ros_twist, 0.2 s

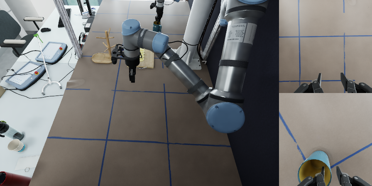R 231 -481 85, 0 1 -100, -51 -86 0, 36. L 436 547 344, 0 0 -100, -2 -100 0, 56. Camera 379 1117 999, 2 -58 -82, -100 -4 0

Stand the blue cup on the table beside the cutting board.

right_twist: {linear: {x: 0.000, y: 0.002, z: 0.000}, angular: {x: 0.00, y: 0.00, z: 0.00}}
right_gripper: {position: 0.000}
left_twist: {linear: {x: 0.000, y: 0.000, z: 0.000}, angular: {x: 0.00, y: 0.00, z: 0.00}}
left_gripper: {position: 0.056}
